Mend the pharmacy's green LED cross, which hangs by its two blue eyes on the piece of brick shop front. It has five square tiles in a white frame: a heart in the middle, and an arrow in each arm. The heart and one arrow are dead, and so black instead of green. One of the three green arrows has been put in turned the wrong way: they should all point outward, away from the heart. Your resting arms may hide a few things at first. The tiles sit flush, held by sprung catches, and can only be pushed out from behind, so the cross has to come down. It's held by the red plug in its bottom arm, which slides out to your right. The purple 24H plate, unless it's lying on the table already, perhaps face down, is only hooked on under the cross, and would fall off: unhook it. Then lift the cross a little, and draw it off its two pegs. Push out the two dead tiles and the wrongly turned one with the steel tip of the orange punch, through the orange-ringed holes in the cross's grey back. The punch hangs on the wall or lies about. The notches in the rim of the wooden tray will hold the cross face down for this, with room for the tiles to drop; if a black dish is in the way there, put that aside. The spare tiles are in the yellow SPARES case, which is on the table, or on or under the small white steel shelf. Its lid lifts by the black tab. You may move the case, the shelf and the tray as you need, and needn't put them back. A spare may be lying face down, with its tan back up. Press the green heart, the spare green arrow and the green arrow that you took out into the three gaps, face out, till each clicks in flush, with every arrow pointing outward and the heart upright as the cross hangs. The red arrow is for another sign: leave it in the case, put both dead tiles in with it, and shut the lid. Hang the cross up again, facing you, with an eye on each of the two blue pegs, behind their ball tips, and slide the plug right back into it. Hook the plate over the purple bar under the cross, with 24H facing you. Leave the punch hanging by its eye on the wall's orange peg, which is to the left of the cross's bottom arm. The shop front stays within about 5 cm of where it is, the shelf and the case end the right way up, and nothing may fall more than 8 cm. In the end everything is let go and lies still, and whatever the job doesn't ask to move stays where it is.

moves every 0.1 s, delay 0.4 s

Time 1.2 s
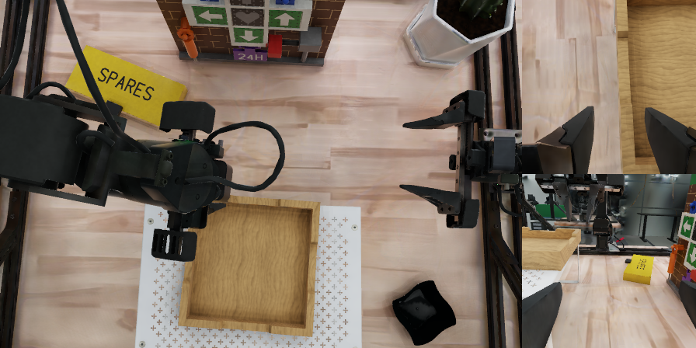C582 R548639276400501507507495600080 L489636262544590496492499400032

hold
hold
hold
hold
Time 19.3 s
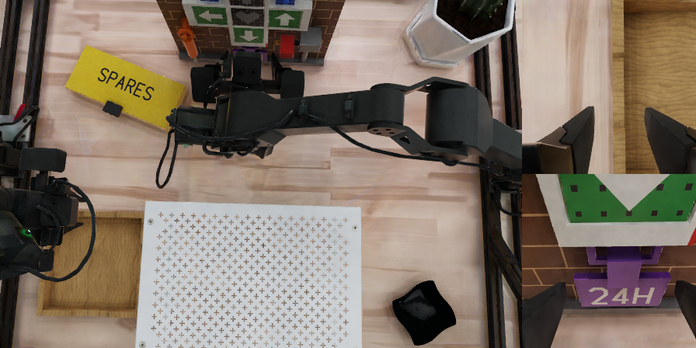C582 R493672327502545590600501498073 L422673256532595499498500400032

R500500500500500500488
R499498500500500500488
R501501500500500500494
R500501500500500500494
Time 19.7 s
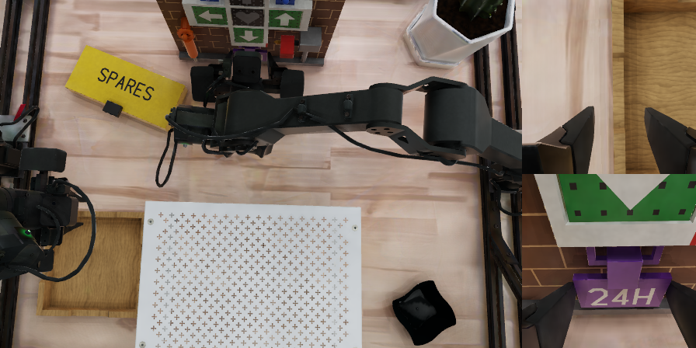C582 R493672327502545589600501497060 L422673256532595499498500400032

R500501500500500500494
R499499500500500500504
hold
hold
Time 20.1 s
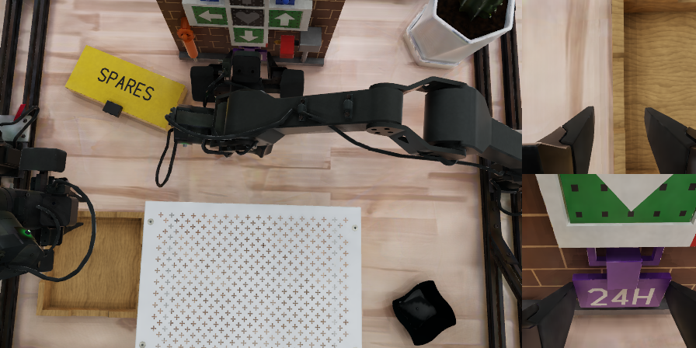C582 R493672327503545589600500497059 L422673256532595499498500400032

hold
hold
hold
hold
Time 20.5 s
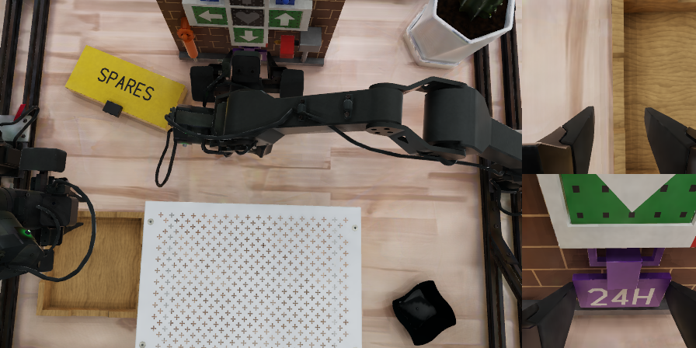C582 R493672327503545589600500497059 L422673256532595499498500400032

R500498500
R500495500
R500494500
R500494500
R500495500
R500498500
R500499493
R500500486
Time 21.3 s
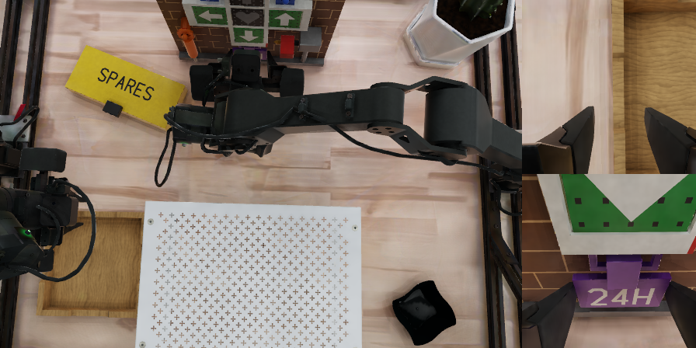C582 R493671327503545589600500497059 L422673256532595499498500400032

R500500475498499501500
R502501468496499500500
R511505464483499500500
R519506462471499500500
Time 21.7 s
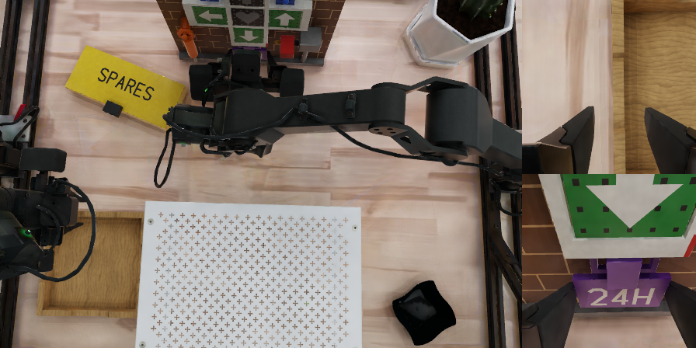C582 R493670325503545589600500497059 L422673256532595499498500400032

R531511462461499500500
R538510461458499500500
R544512461457499500500
R546512462457499500500
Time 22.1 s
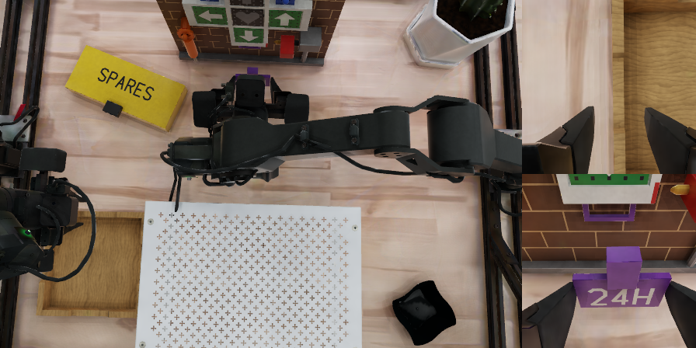C582 R497671311502563578600500497059 L422673256532595499498500400032

R550513462457499499500
R551512461457498499500
R547510463460499500500
R542509465462499500500
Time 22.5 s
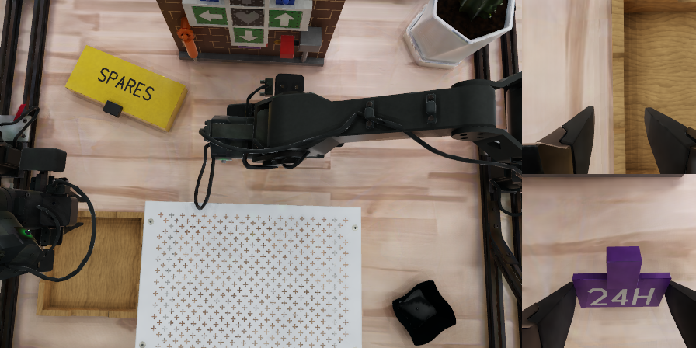C582 R513675295501595531600500497059 L422673256532595499498500400032

R530506475473499500500
R519503484483499500500
R508500493493500501500
R503500498
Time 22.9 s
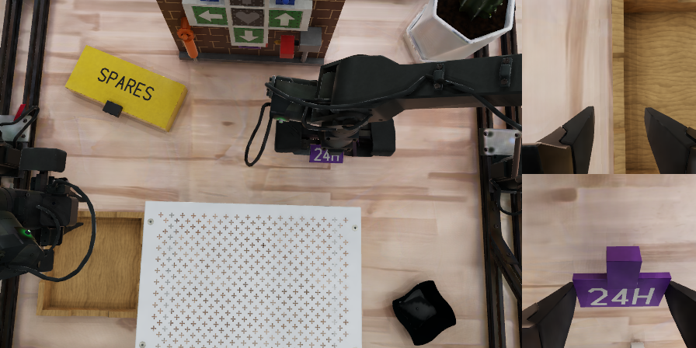C582 R532678280500597475600499497059 L422673256532595499498500400032

hold
hold
hold
R500504500
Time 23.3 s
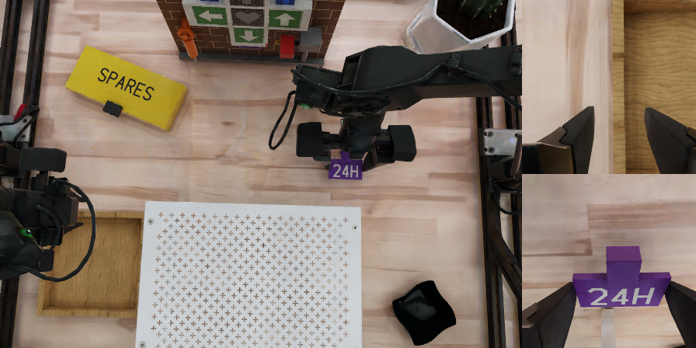C582 R536679276499592461600500497059 L422673256532595499498500400032

R500509500
R500513501
R500514500
R500512500
R499510500
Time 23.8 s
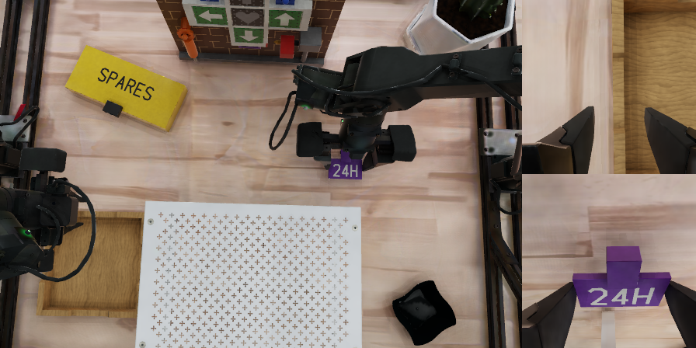C582 R536680276499592461600500497059 L422673256532595499498500400032

R500505500500500500516
R500502500500500500516
R500500500500500500512
hold
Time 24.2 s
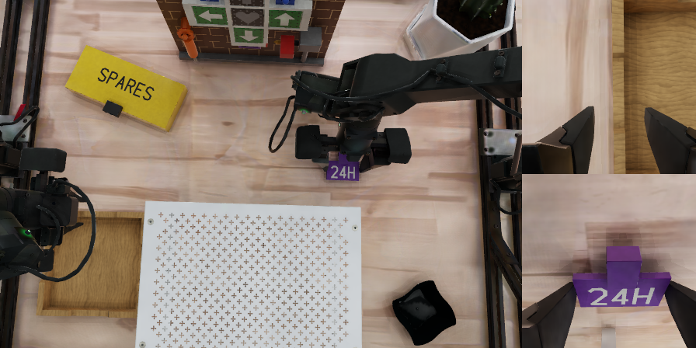C582 R536685276499592461600500497059 L422673256532595499498500400032

hold
hold
hold
hold
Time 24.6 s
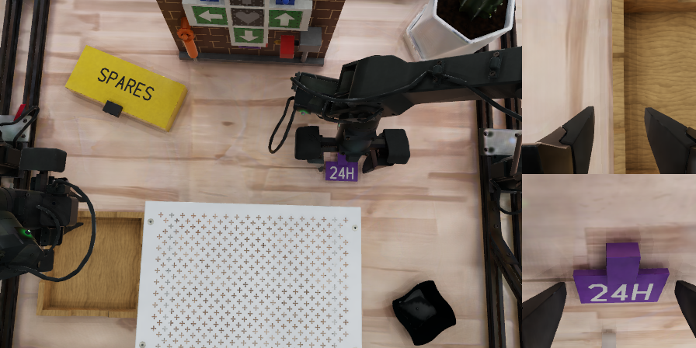C582 R536685276499592461600500497074 L422673256532595499498500400032

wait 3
R500494502
R500489505
R499477510501499501500
R499468514503496503500
R498472514509487509500
R497480512515478515500
R494485511520473517500
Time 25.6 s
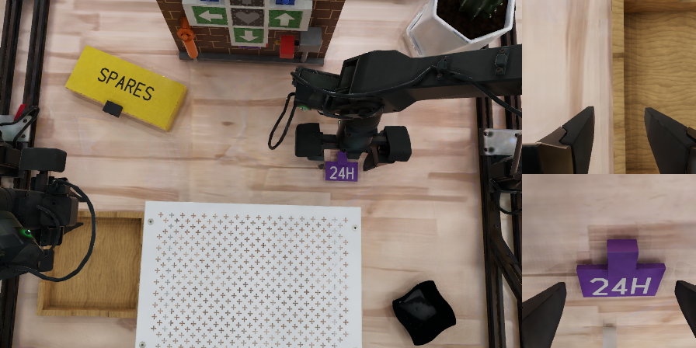C582 R536681278498592461600501497074 L422673256532595499498500400032

R494487512522472517500
R494487512523471516500
R494487513524472515500
R492486513526473514500
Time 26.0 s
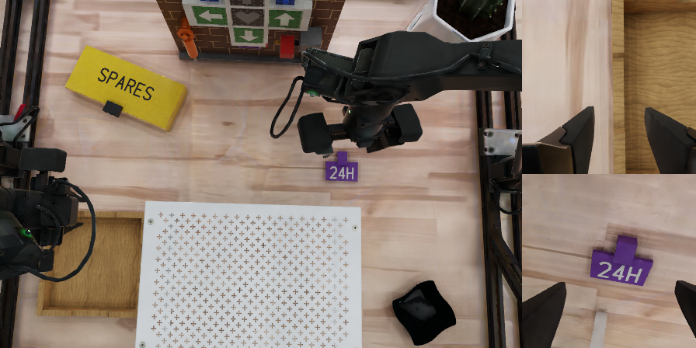C582 R535672283491597477596514524074 L422673256532595499498500400032

R492486513528473513500
R492485514530474511500
R492486515531475509500
R491485515532478507500
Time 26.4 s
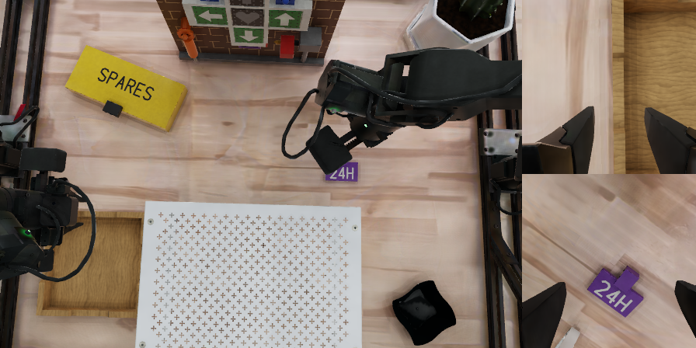C582 R533667288475597503574518564074 L422673256532595499498500400032

R491484515533479506500
R491483515535481505500
R491483516536483504500
R490482517538487501500
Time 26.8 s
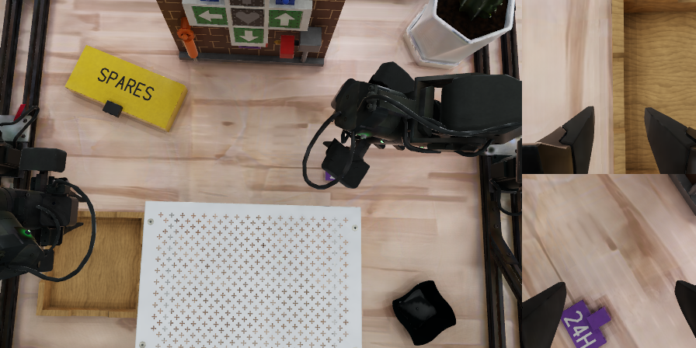C582 R530661294457585529545492589074 L422673256532595499498500400032

R490481518538490500500
R489480518539493497500
R489480519540496496500
R489479520539502493500
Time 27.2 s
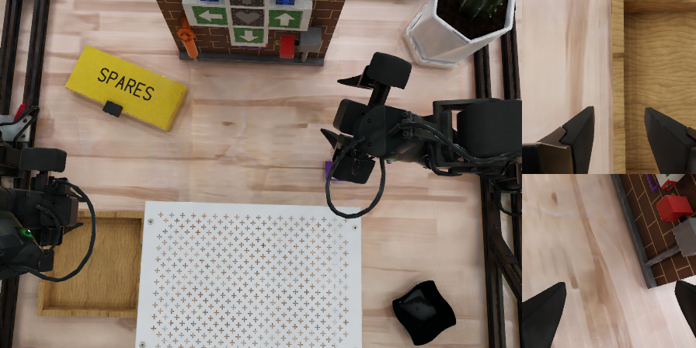C582 R526655301443562554523449583074 L422673256532595499498500400032

R490479521538507491500
R489478521534511489500
R490478521530515488500
R492483515520512491500
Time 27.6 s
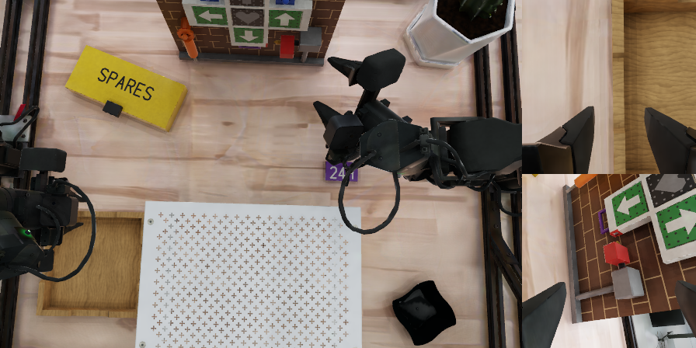C582 R521647309441530575513412546074 L422673256532595499498500400032

R496489509511509494500
R498496504504504497500
hold
hold
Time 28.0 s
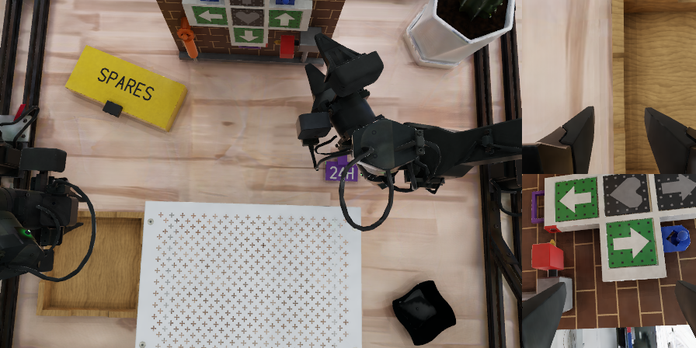C582 R517637317458503591502400504074 L422673256532595499498500400032

hold
R497500503
R496500508
R493500514
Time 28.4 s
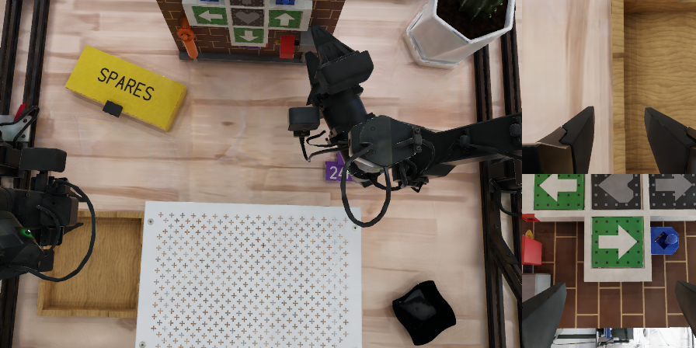C582 R517637317461501592499400501074 L422673256532595499498500400032

R492499517500501501500
R492499516
R493499514
R494499510
R496500509
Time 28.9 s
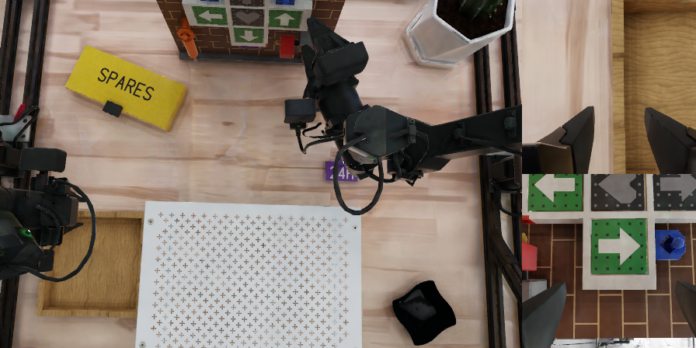C582 R514637322461501592499400501074 L422673256532595499498500400032

R498500505501500500460
R499499502501500501460
R499500500500500501460
R499500500500500500460
